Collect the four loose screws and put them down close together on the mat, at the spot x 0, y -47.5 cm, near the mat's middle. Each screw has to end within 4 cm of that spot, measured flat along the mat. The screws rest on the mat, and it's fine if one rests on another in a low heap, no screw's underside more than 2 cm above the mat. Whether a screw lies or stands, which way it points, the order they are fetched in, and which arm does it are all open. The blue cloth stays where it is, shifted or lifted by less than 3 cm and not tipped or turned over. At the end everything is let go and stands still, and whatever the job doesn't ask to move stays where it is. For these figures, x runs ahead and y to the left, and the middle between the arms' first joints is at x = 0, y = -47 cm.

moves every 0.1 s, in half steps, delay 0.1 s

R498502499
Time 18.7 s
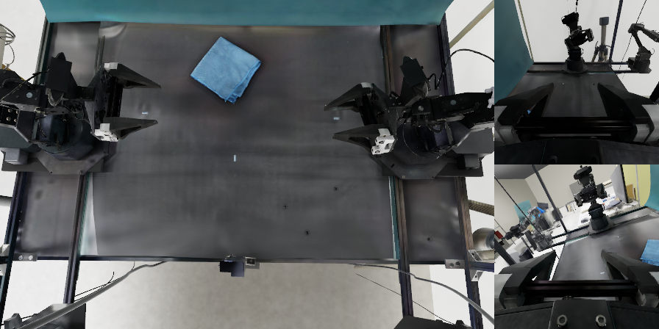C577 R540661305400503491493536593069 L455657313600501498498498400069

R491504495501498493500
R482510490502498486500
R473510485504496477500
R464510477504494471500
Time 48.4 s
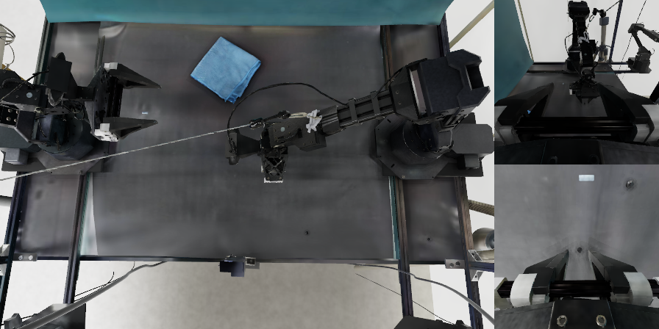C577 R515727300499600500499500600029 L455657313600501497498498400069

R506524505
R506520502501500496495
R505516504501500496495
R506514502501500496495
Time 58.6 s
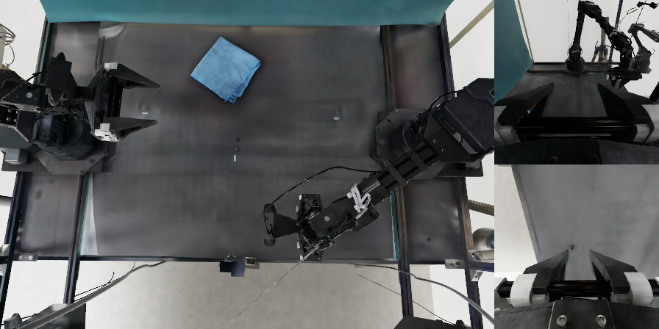C577 R536720253501600501500499600029 L455657313600501497498498400069

R510502482
R505502485
R501500490
R501500493
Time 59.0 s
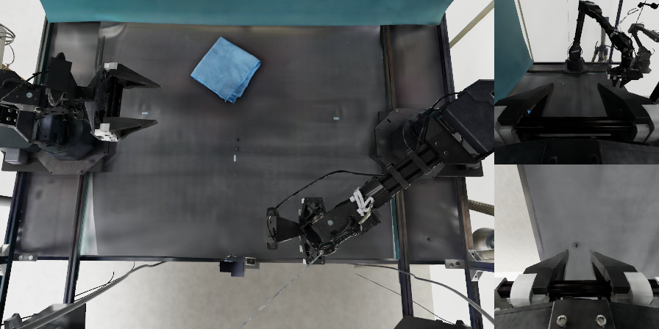C577 R537721252501600501500499600029 L455657313600501497498498400069

R501500493
R501500493
R501500493
R500500494
hold
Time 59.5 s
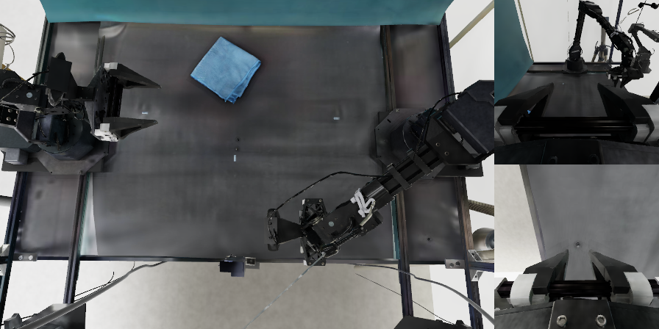C577 R538721251500600500500500600029 L455657313600501497498498400069

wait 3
R504520498
R511540496
R513546501
R511540502
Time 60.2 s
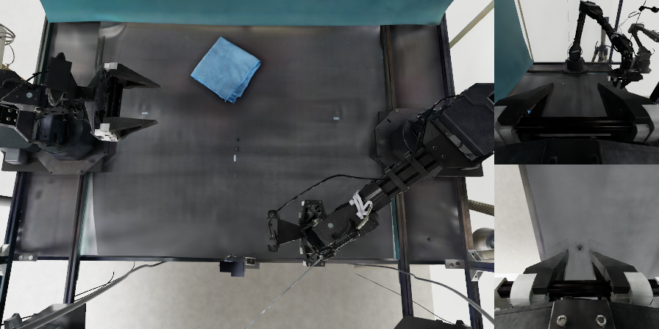C577 R538725250499600500500500600029 L455657313600501497498498400069

R507530504
R506524505
R506516505
R506512505
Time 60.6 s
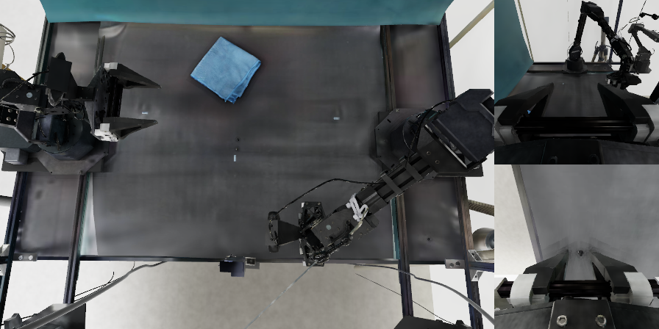C577 R538729250499600500500500600029 L455657313600501497498498400069

R506510505503500497495
R506506505503500497495
R505506504501500498495
R505504504501500498495
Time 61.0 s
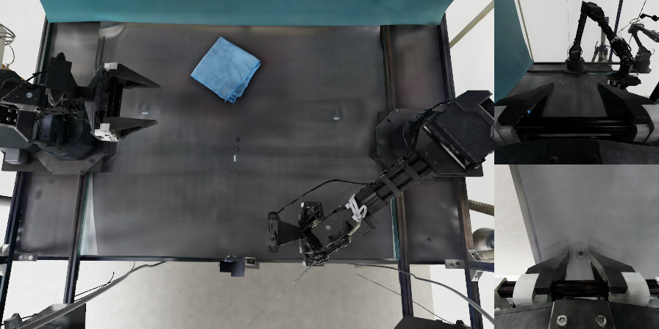C577 R538730250499600500500500600024 L455657313600501497498498400069

R506506505501500498495
R505504504501500498495
R505506504501500498495
R505506504501500498495
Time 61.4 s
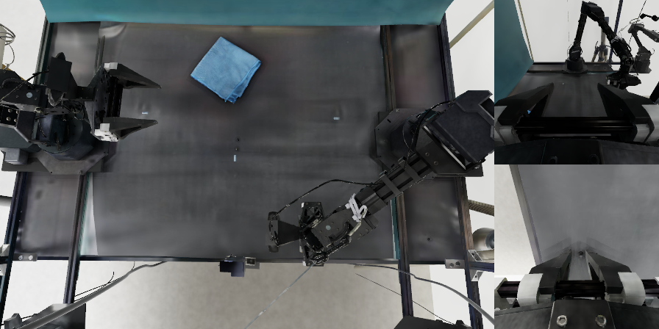C577 R538730250500600500500500600018 L455657313600501497498498400069

R505504504501500498495
R505506504501500498495
R505506504501500498495
R505504504501500498495
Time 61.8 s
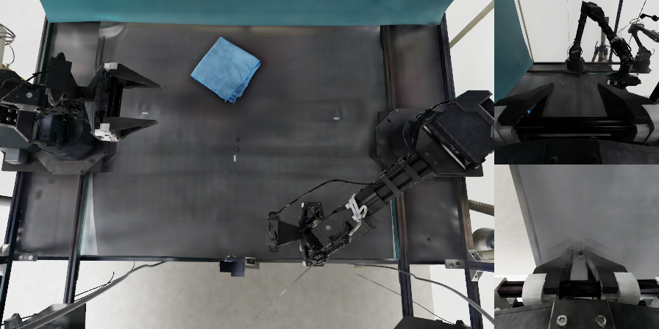C577 R538730250500600500500500600012 L455657313600501497498498400069

R505506504501500498495
R505504504501500498495
R505506504501500498495
R505504504501500498495
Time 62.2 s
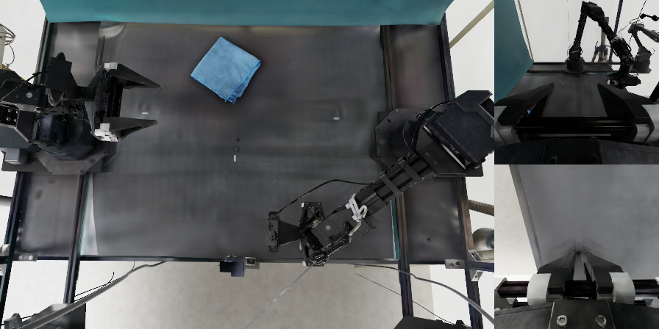C577 R538730250500600500500500600006 L455657313600501497498498400069

R505504504501500498495
R505504504501500498495
R505498504501500498508
R503492503
R503466503
R502442501
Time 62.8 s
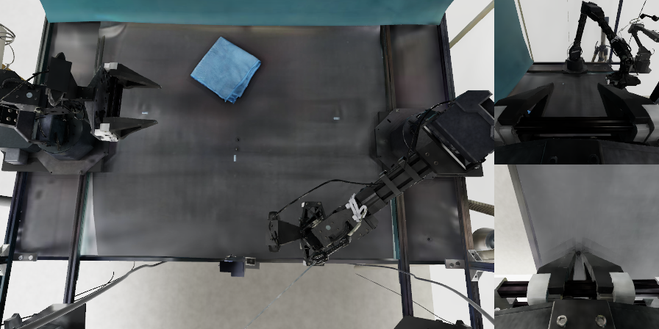C577 R539730251502600502500498600006 L455657313600501497498498400069

R494444498
R487456491495498506500
R487470491495498506500
R487474491495500506500
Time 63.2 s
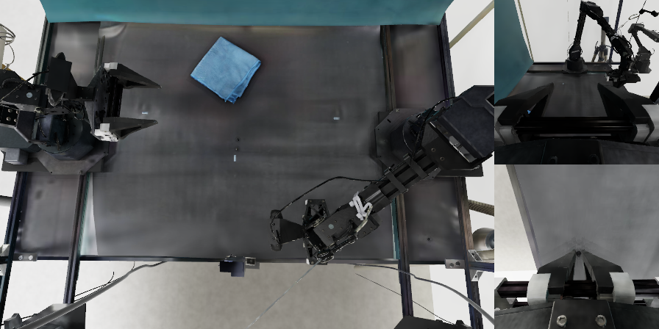C577 R541726252504600503500497600006 L455657313600501497498498400069

R485474490495500506500
R485474490493500508500
R490482494496500505500
R493490496
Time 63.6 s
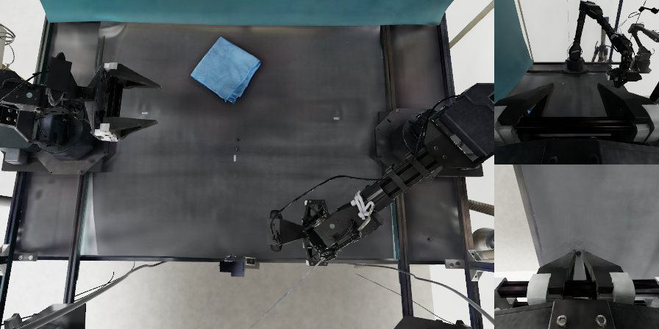C577 R539723251501600501500499600006 L455657313600501497498498400069

R497494497
hold
hold
hold
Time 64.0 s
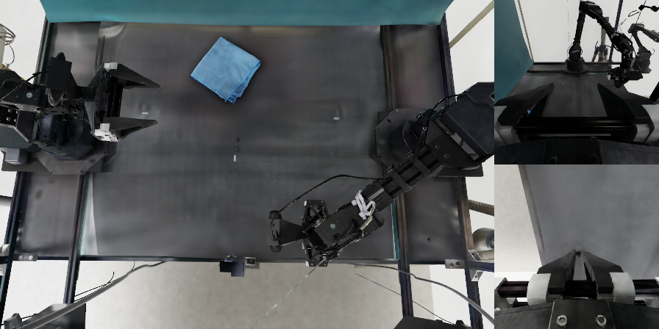C577 R539723251501600501500499600006 L455657313600501497498498400069

hold
R490484518
R478466537
R466470558
R458482570
R457494574
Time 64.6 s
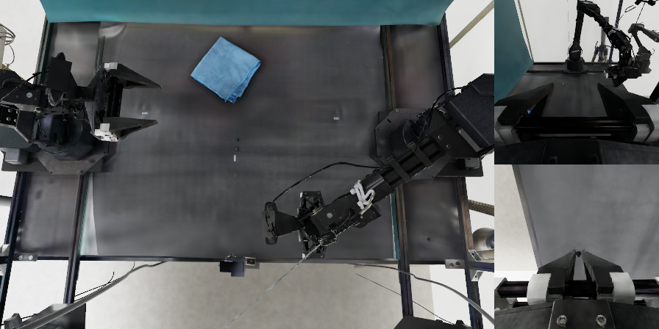C577 R534718258501600501498499600006 L455657313600501497498498400069

R456500575
R458502572
R455502573
R457504574
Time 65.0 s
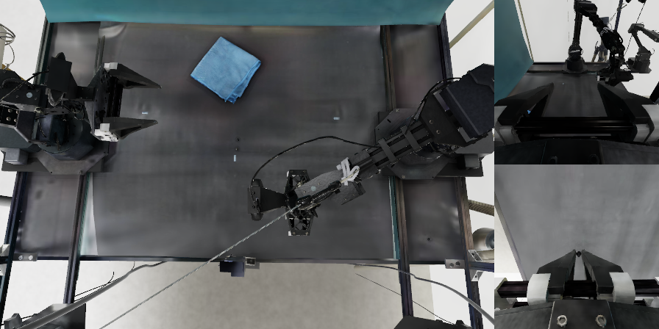C577 R527717271500600500498500600006 L455657313600501497498498400069

R458506572
R460510574
R460512574
R460514574
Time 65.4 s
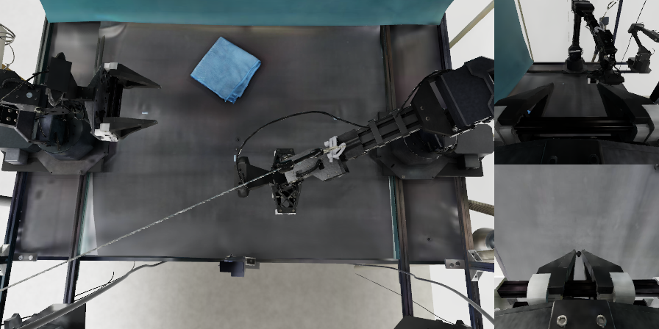C577 R519716283499600500498500600006 L455657313600501497498498400069

R461514575
R461514575
R460514574
R460516574
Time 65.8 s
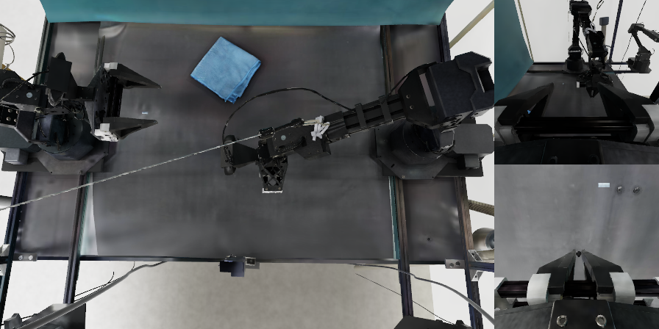C577 R511716295499600500499500600006 L455657313600501497498498400069

R458518572
R461520572
R461526569
R465532565
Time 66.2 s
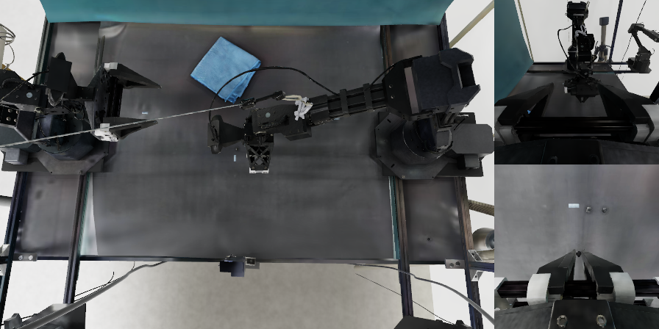C577 R504717308500600500499500600006 L455657313600501497498498400069

R478528547
R487534531
R489538525
R489542522
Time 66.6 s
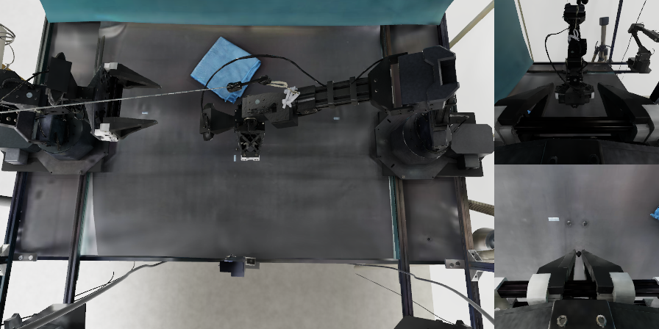C577 R500721314500600500499500600006 L455657313600501497498498400069

R492538522
R493530518
R496528510
R499526507
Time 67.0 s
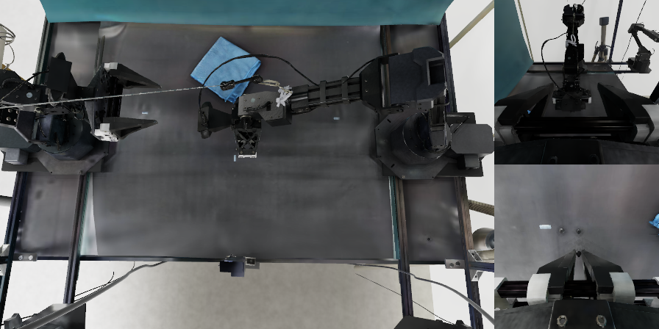C577 R499725316500600500499500600006 L455657313600501497498498400069

R502528504
R502528504
R505528504
R507528504
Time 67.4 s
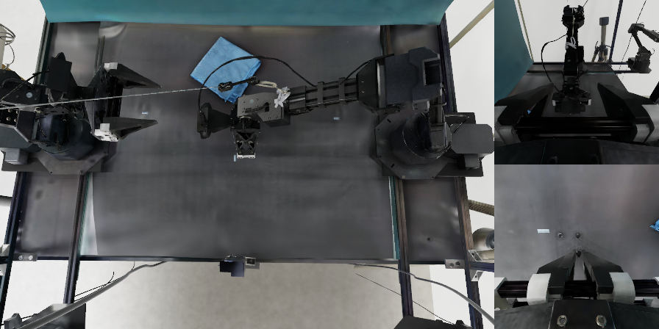C577 R498727316499600500499500600006 L455657313600501497498498400069

R509524505
R510520504498500496514
R510520504498500496511
R512518505500502494505
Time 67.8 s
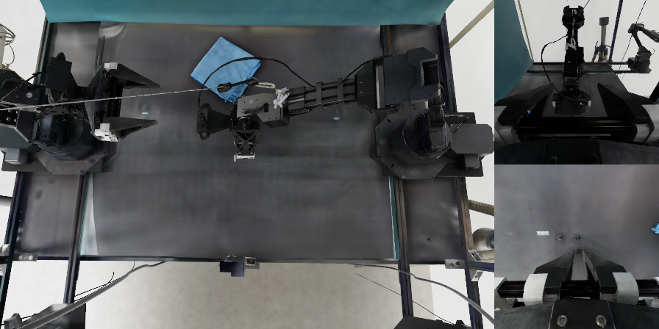C577 R497728316498600500498500600018 L455657313600501497498498400069

R512518505
R511518502
R510514504
R507510501
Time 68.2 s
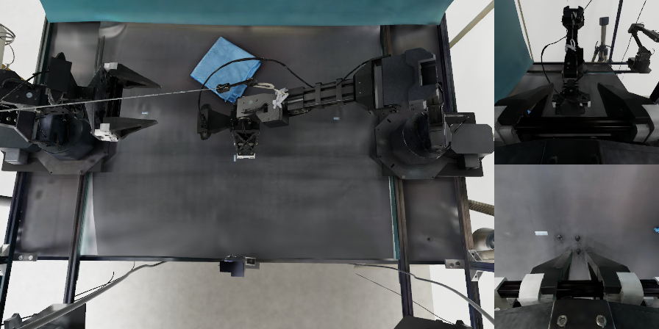C577 R498729317500600500498500600017 L455657313600501497498498400069

R504506501
hold
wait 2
R500486500
R502472501
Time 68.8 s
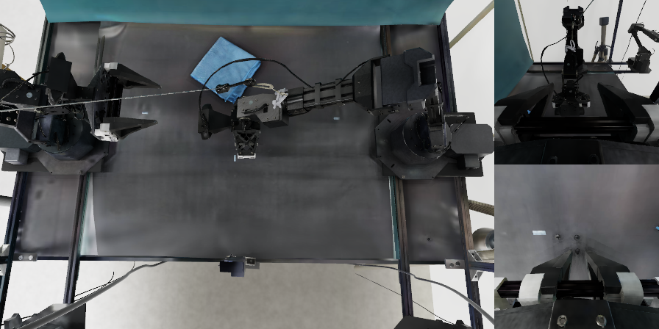C577 R499730317501600500499500600017 L455657313600501497498498400069

R511450494502500501512
R516428488500500506512
R532428475500498506507
R548444463
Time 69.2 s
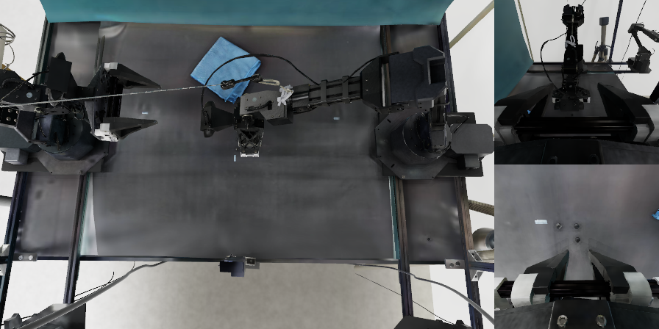C577 R503723316503600500501500600029 L455657313600501497498498400069

R562466450
R566476446500496506500
R564482447500496506500
R565486450500496506500
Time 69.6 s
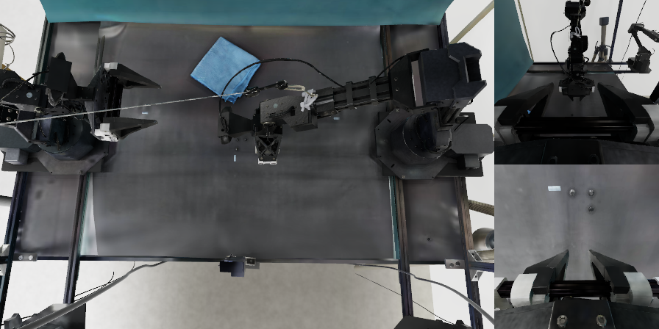C577 R515720309503600500501500600029 L455657313600501497498498400069

R566488449499496504500
R567490450
R567492450
R567492450
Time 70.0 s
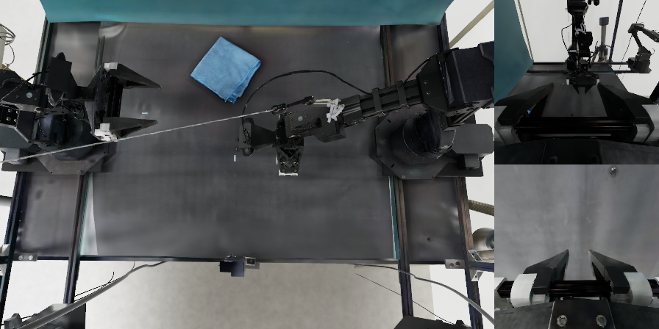C577 R527719302502600500501500600029 L455657313600501497498498400069

R569494451
R567494450
R570496450
R569496451
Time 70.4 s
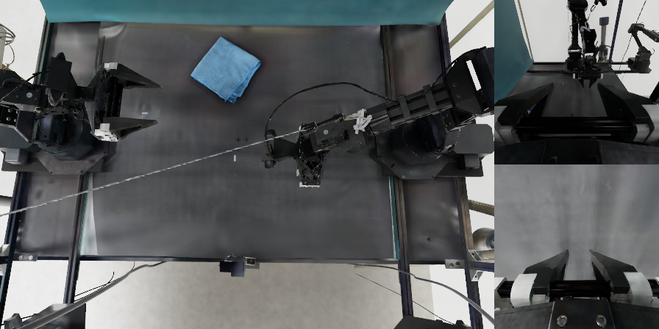C577 R540719294502600500501500600029 L455657313600501497498498400069

R570496450
R573500452
R570500453
R570500453
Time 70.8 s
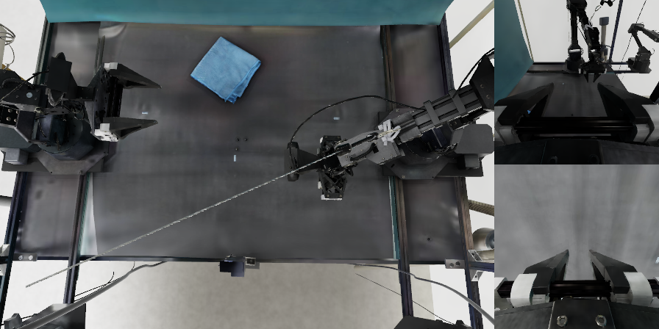C577 R552718287501600500501500600029 L455657313600501497498498400069

R573500452
R572500454
R573502455
R573504455
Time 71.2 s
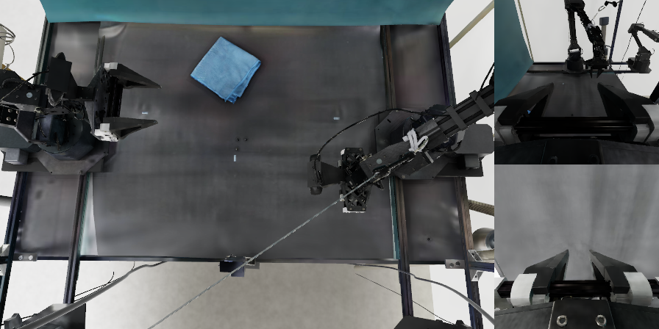C577 R565718279501600500502500600029 L455657313600501497498498400069

R573502455
R575502456
R575502456
R574502458503494500500
